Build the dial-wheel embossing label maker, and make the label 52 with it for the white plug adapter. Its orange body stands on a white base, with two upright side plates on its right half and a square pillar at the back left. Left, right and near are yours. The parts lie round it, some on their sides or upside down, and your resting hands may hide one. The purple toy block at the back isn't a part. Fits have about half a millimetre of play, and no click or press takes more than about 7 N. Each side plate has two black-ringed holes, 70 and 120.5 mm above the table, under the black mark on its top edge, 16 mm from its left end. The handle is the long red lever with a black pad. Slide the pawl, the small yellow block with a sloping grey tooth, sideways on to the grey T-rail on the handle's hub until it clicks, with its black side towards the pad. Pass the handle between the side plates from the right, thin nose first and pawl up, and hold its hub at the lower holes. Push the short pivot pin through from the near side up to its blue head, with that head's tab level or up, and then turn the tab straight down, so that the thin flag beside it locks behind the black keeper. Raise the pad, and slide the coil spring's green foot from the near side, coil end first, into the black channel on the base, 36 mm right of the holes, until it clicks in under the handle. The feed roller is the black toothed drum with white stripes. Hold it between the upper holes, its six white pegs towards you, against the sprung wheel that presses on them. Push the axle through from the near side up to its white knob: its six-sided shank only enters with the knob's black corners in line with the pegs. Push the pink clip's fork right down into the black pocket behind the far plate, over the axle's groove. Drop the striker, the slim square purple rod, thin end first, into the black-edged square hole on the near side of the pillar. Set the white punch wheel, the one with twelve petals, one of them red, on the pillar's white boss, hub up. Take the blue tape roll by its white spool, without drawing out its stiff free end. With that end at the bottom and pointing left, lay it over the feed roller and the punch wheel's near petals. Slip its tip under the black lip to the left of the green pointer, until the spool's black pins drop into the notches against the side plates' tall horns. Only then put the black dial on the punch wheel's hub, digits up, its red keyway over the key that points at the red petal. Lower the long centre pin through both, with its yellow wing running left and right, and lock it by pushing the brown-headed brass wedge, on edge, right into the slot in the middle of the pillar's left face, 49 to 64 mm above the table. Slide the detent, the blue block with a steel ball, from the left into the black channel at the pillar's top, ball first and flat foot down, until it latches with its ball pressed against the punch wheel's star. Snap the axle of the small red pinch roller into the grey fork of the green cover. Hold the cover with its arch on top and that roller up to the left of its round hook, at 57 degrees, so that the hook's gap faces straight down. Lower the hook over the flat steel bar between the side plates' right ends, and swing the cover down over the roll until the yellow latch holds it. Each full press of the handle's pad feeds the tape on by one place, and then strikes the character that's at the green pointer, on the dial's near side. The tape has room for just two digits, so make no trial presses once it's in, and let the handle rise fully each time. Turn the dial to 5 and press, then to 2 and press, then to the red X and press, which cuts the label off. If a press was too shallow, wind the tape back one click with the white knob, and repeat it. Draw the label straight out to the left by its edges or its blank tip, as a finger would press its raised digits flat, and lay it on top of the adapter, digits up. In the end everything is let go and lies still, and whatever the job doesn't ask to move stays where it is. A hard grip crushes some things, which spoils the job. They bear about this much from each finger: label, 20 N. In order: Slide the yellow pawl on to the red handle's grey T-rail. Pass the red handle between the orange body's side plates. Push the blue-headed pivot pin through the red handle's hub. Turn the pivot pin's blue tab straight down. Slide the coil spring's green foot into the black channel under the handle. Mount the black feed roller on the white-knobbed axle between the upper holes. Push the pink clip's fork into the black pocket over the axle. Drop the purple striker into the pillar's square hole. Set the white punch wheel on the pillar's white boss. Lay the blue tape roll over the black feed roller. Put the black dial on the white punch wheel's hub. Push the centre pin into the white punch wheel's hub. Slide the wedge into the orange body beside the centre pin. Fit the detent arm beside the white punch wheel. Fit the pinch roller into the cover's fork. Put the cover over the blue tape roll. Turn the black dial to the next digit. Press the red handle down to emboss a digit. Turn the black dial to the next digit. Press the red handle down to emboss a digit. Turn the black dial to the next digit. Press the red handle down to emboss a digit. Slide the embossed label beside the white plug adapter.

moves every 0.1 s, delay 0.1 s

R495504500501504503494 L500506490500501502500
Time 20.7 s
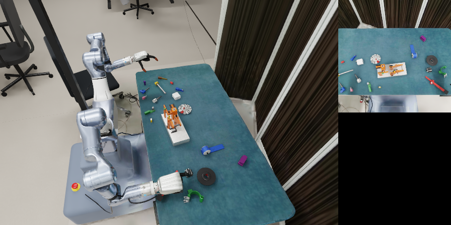C547 R510737355527575560587454518105e435668328 L465721568567568471574442534104e382664564

R490508499501507505494 L500511480500503504500
R485511500502510507489 L501516471498504506490
R484511499503512508491 L501517468498504507490
R486509501504510507500 L501515472499504506500
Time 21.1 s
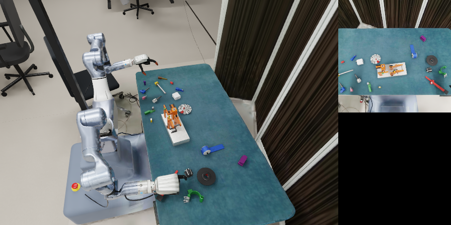C547 R505742354528577558592462506092e433667327 L466727558560573468580448531096e383665564

R487509501503509507491 L500515473499504506493
R486510500502510507491 L500516469499504506493
R485510500503511507500 L501516469498505506500
R485511501503511507491 L501516469498505506493
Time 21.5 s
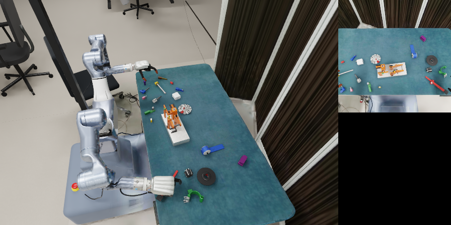C547 R500745353528578556595470494082e431668326 L466732548553577465585454527089e385667564

R485511501503511507490 L500517468499504507493
R486510502503511507500 L500517469498504507500
R486510501503511507491 L501517469498504507493
R486510502504511507491 L501518468499504507493
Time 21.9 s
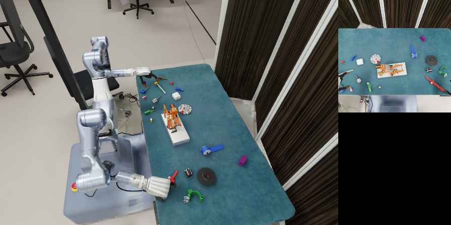C547 R493750353528580553596481478069e429670326 L466739536543581461590463523079e388671564

R486510501503511507500 L500517469498504506500
R486510501503511507492 L500516470498504506493
R486510501503511507491 L500517468499504507493
R487509501503510506500 L500516468498504507500
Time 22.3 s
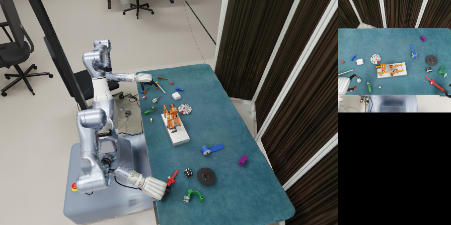C547 R487755352528581551592492463056e428674327 L466746523533585459594471518068e391677563

R490508502502508505495 L500517469498504507493
R491507501502507504495 L501517468498504507493
R493505501502506503500 L501516468498504506500
R496503501501503502500 L501516469498504506493
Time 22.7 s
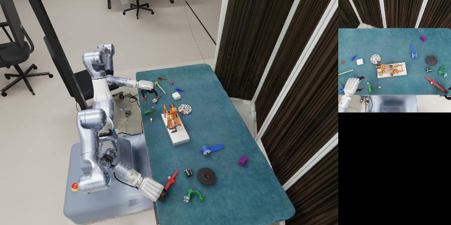C547 R483758352528582550588499452048e428678328 L466753511522587456597481513060e396684561

L500517468498504507493
L500515469499504507500
L500514471499504506494
L501513474498503505494
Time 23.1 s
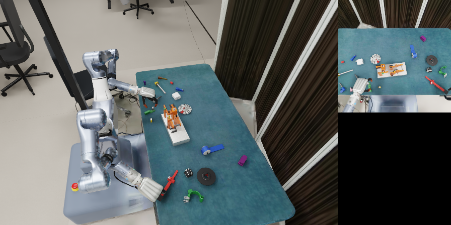C547 R482758352528582550587501451048e428678328 L466761497511588454599492507049e402691557

L501511478499502504500
L500508483499502503500
L500505489
L501505492500501502500
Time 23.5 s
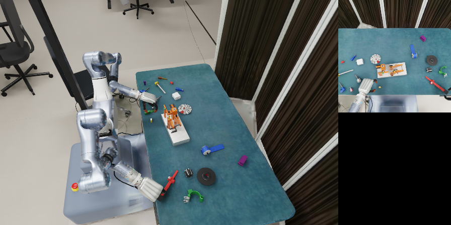C547 R482758353528582550587501451048e428679328 L466764490505588452600496504046e406696554

L501505491500501502500
L501504492500501502500
L500504493
L500503493499501501500
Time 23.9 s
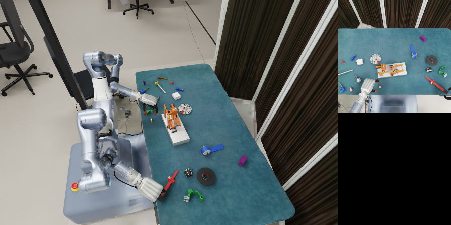C547 R482758353528582550587501451048e428679328 L466766487502588452600499503046e408698552

L500503494499501502500
L500503494
L500502495
L500501498
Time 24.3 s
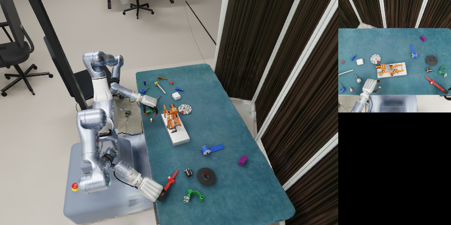C547 R482758353528582550587501451048e428679328 L466767485500588452600501502046e409698551

hold
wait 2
L501503499
L501506498
L500505498
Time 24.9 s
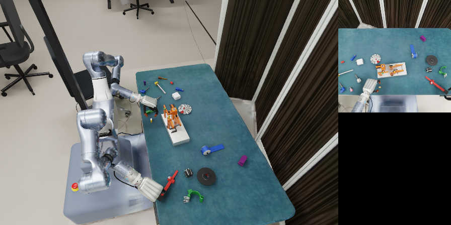C547 R482758353528582550587501451048e428679328 L467768485501588452600501502046e410699551

L500505498
L500506497
L499505497
L499505497
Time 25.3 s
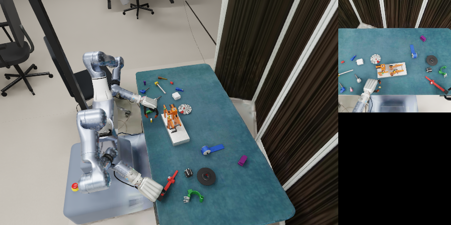C547 R482758353528582550587501451048e428679328 L467770485501588452600500502046e410701550

L499506498
L499505498
L499505498
L500506497
